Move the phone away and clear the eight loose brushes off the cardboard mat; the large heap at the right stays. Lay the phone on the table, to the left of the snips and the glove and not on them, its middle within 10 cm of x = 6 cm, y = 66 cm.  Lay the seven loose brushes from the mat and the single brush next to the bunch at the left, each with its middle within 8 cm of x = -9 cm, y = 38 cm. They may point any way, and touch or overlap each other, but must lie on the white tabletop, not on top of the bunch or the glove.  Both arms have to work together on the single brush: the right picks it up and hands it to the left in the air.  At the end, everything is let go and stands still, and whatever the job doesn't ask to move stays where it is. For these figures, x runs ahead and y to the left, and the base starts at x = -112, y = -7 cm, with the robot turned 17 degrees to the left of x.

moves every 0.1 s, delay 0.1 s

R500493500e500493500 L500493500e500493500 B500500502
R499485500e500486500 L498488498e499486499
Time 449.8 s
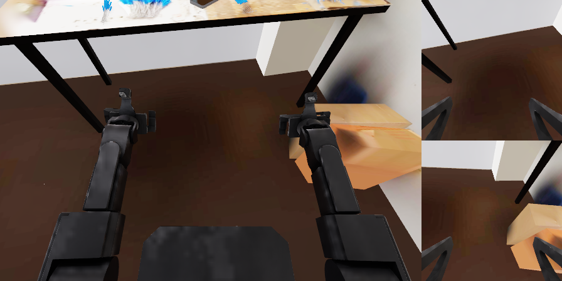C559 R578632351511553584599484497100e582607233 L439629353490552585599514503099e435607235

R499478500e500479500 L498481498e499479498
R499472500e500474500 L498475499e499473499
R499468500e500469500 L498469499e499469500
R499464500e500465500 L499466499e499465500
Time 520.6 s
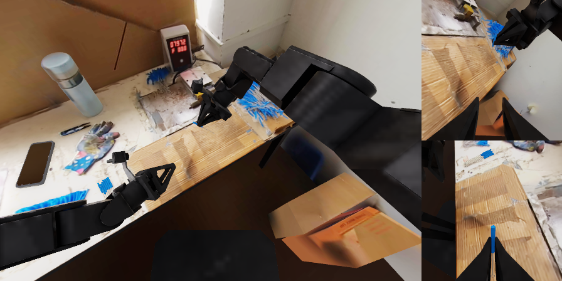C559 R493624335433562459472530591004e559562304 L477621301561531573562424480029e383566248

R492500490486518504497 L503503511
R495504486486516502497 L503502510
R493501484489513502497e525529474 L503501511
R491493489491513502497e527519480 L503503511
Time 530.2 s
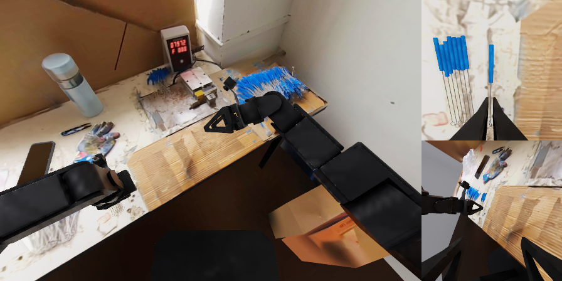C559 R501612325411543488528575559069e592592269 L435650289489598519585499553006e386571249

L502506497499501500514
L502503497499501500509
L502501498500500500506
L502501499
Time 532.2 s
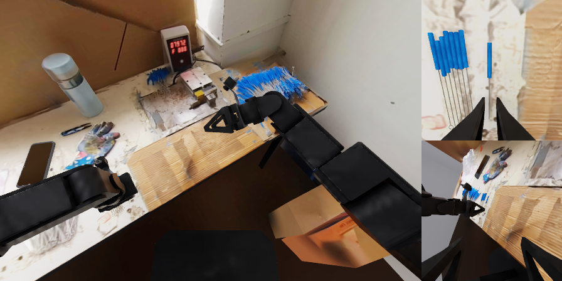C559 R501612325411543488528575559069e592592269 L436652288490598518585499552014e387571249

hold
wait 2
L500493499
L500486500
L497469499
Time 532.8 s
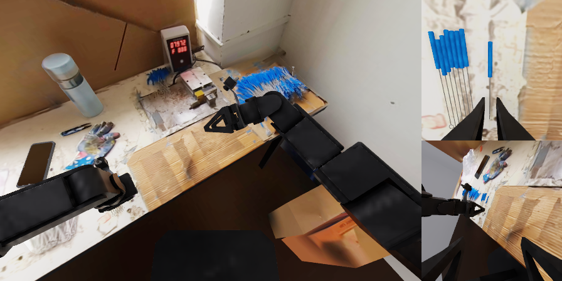C559 R501612325411543488528575559069e592592269 L435651288488598518585501553014e386570248

L495455498
L484450496502501500540
L479453492502501500540
L483465493502502499540
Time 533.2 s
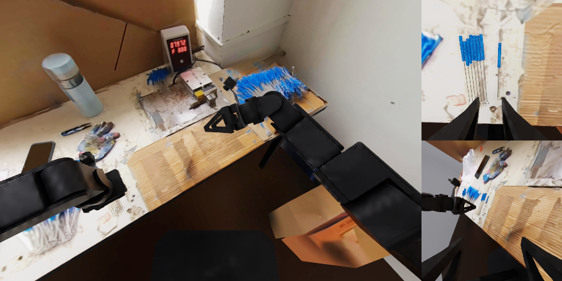C559 R501612325411543488528575559069e592592269 L431636286489598518585500553048e382564246

L487476493501502500522
L495487495500501500510e495493490
L499492498e498499492
L503495497
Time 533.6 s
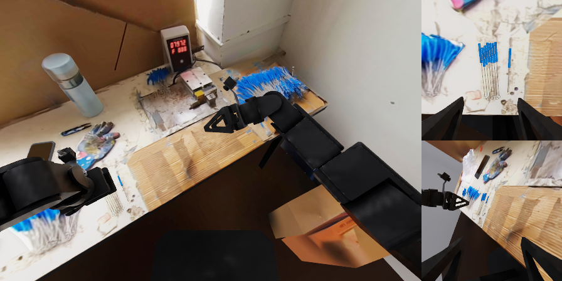C559 R501612325411543488528575559069e592592269 L426631284488598518585501553069e378558243

L503495499
L503495500
L503496499
L503496500
L503496499
L503495499
L503495499
L503496499
L503496500
L503496499
L503496500
L503496500
L503496500
L503496500
L503496500
L502496500
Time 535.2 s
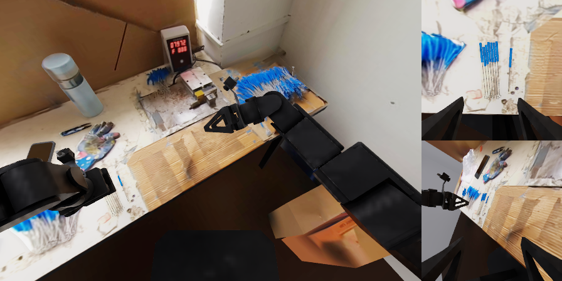C559 R501612325411543488528575559069e592592269 L427630284489598518585500553069e377559242

L501496501
L500497500
L500497500
L500498500
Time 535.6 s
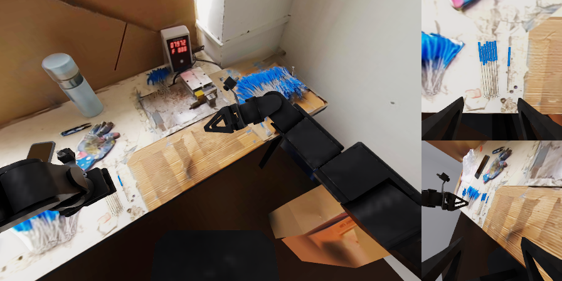C559 R501612325411543488528575559069e592592269 L427630284489598518585500552069e377559242

L499498501
L499498500
L499498500
L499498500
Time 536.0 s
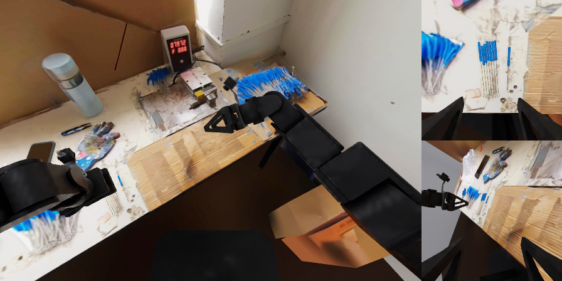C559 R501612325411543488528575559069e592592269 L427630284489598518585500552069e377559242

L499498501
L499498501
L499498500
L499498500
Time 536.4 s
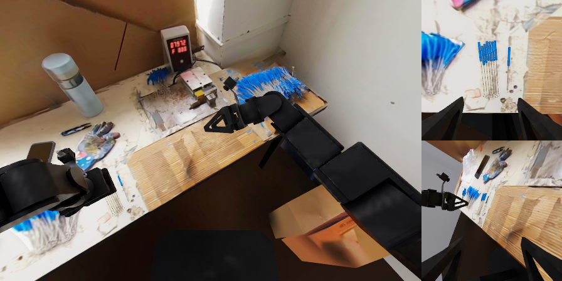C559 R501612325411543488528575559069e592592269 L427630284489598518585500552069e377559242

L499498501
L499498501
L499498500
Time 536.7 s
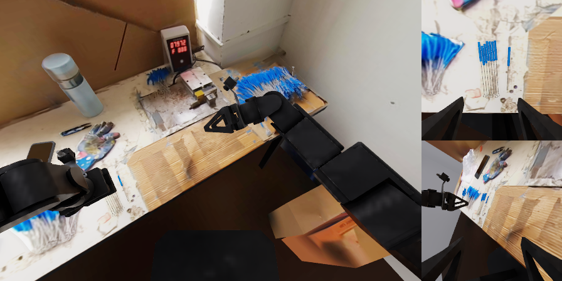C559 R501612325411543488528575559069e592592269 L427630284489598518585500552069e377559242

L498498500
done
